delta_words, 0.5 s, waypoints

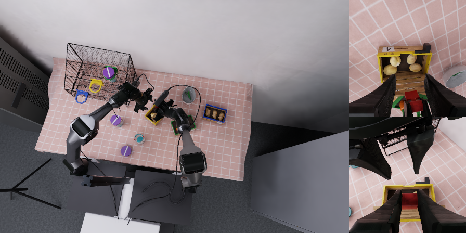R -89 1066 380, -54 72 44, 63 0 78, 21. L -138 1074 402, 28 96 5, 56 -20 80, 41. Camera 1212, 1 96 29, 100 -1 0

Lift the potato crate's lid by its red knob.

R right 7 up 2 near 3 tipaway 0 close 21 L right 17 down 14 away 3 cw 3 close 1
